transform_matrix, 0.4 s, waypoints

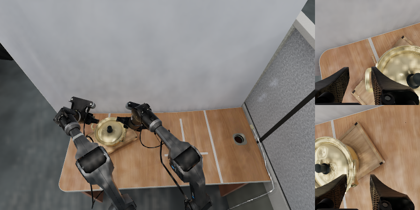R 361 136 158, 21 30 -93, -14 -93 -33, 36. L 424 354 164, 50 -15 -86, -31 -95 -2, 35. Camera -83 32 998, 57 -3 -82, -4 -100 1
right matrix: 0.968 -0.142 0.209 0.361 -0.202 -0.932 0.300 0.136 0.152 -0.333 -0.931 0.158; gripper: 0.036
left matrix: 0.809 -0.314 0.496 0.424 -0.277 -0.949 -0.149 0.354 0.518 -0.017 -0.855 0.164; gripper: 0.035

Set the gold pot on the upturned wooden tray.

right matrix: 0.966 -0.145 0.214 0.362 -0.207 -0.930 0.305 0.134 0.154 -0.339 -0.928 0.165
left matrix: 0.808 -0.321 0.494 0.421 -0.289 -0.947 -0.142 0.355 0.513 -0.028 -0.858 0.170; gripper: 0.036
